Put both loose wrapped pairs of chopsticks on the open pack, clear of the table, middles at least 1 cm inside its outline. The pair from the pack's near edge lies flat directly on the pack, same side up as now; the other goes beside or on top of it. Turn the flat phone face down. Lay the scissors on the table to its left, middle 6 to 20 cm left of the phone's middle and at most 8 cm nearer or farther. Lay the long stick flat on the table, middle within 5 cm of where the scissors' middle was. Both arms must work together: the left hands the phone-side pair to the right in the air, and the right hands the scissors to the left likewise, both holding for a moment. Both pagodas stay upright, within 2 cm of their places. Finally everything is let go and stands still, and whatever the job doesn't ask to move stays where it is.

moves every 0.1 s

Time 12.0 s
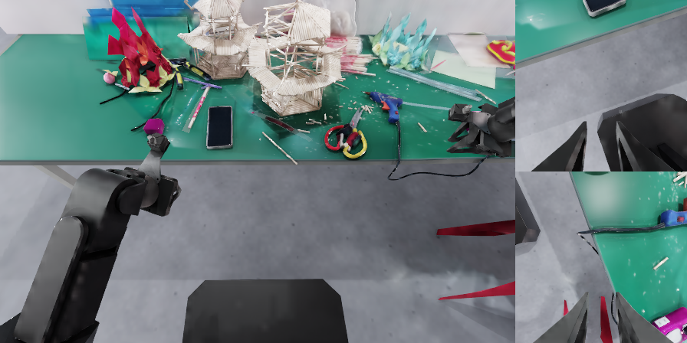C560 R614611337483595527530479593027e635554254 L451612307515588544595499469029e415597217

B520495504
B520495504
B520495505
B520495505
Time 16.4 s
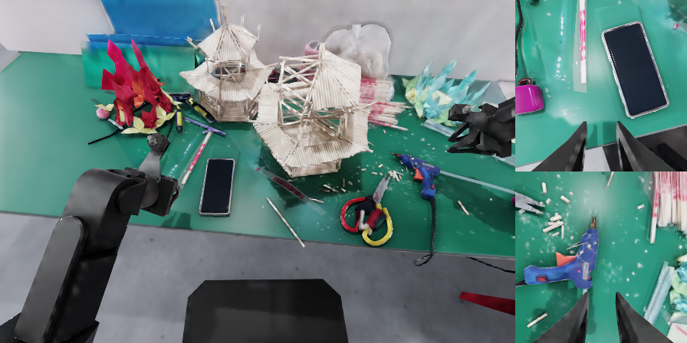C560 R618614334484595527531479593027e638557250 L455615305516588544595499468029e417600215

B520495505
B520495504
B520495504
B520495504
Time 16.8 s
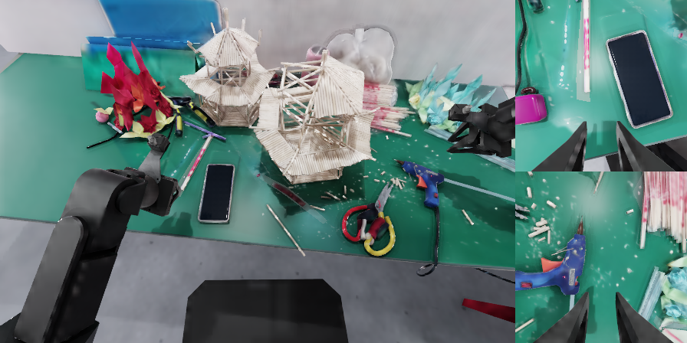C561 R615614335484595527533479592027e633557251 L451615311517588544594499465029e412600222

B520495504
B520495504
B520495504
B520495505
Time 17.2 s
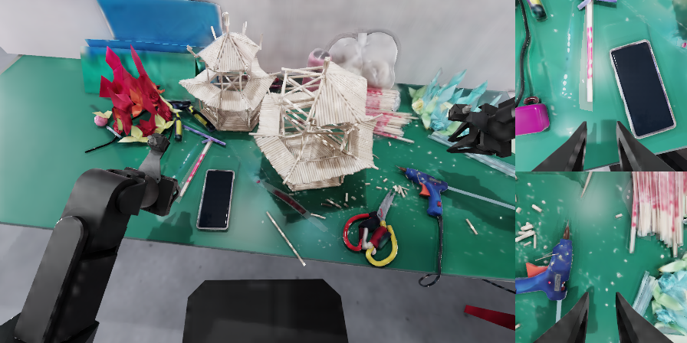C559 R619616336484595527531479593027e639559253 L456617308516588544595499468029e418602218

B520495505
B520495505
B520495504
B520495504
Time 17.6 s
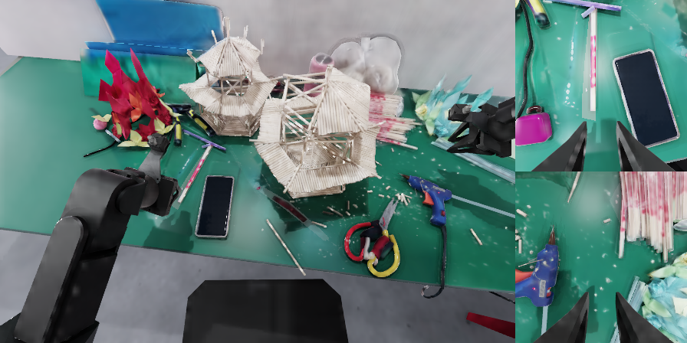C560 R616614332484595527531479593027e636557249 L453616304516588544595499468029e415600214

B520495504
B520496504
B520496504
B520496505
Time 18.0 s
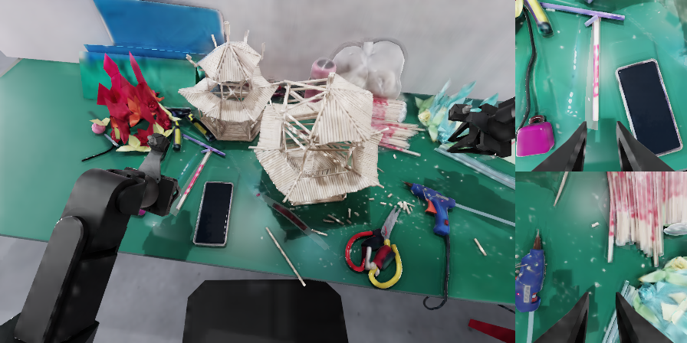C559 R614613337483595527530479593027e634556254 L451615307515588544595499469029e414599217

B520496505
B521496504
B521496504
B521496504
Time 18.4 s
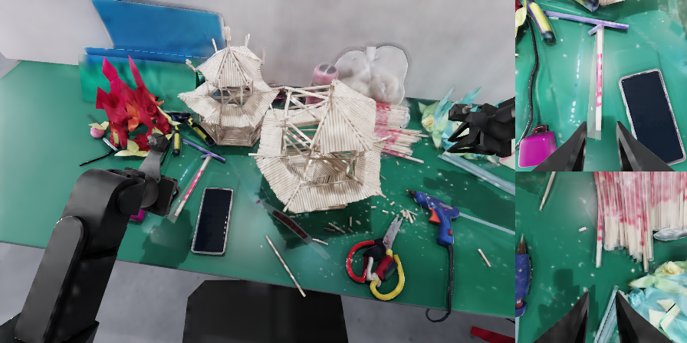C560 R616614334484595527531479593027e635557250 L452615306516588544595499467029e414600216

B516497503
B511499502
B506500501
hold
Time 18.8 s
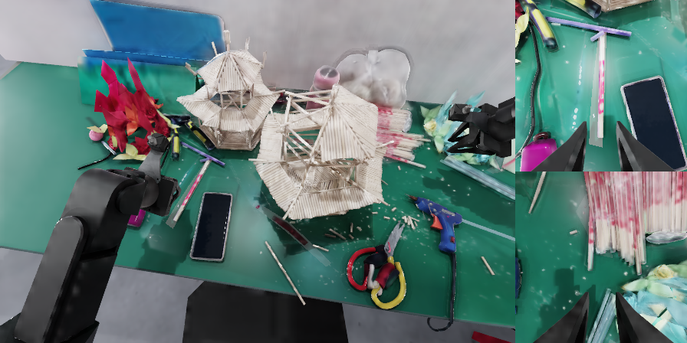C560 R616615334484595527531479593027e636558251 L453616306515588544595499468029e416601216

hold
hold
R499509500 L501509503499500501495
R497519500499501500500 L502518507498501501495
R495535497497502500500 L504533512496501501500
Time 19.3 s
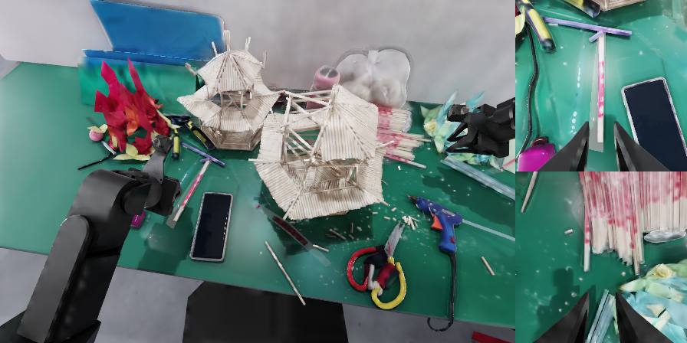C560 R617617336484594529532477592027e635559252 L454619307515588544594500467025e416601217

R489548495497502501500 L503542517495500502500e497499519
R489548491495502501500e491513504 L504540515494500502500e497499520
R492540491495501500500e493509505 L502535510494502503500
R499525495 L497524508496500502500
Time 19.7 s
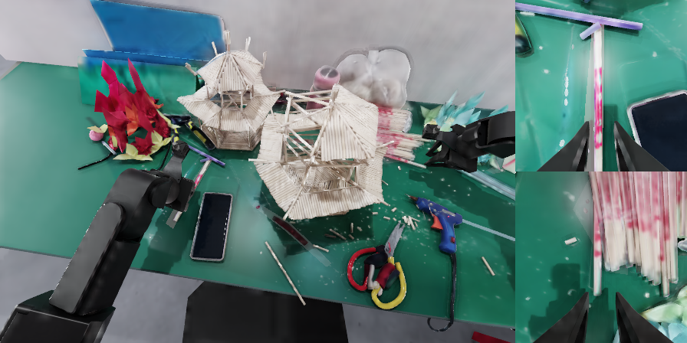C560 R613631335484595526534480592027e632563254 L456631312516590540594499466024e416601222

R499518497 L498519504
R498516498 L499514503
R497516497 L499514502
R498511497 L498510501e496497503
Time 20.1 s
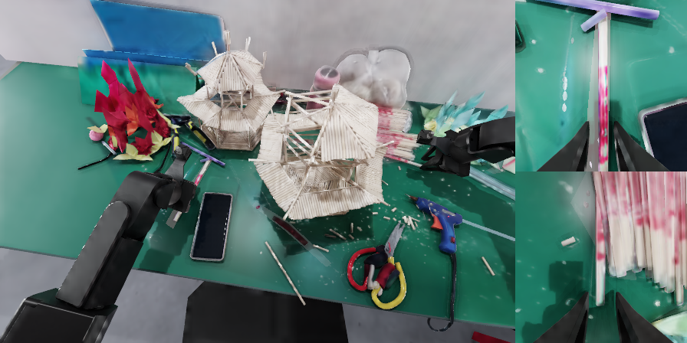C560 R613637335484595526534481592027e631565255 L455637314514591539594499466025e416601223

R498506498 L499506501e496497503
R499504498 L500503500
R499504498 L499503500
R499504498 L499503500
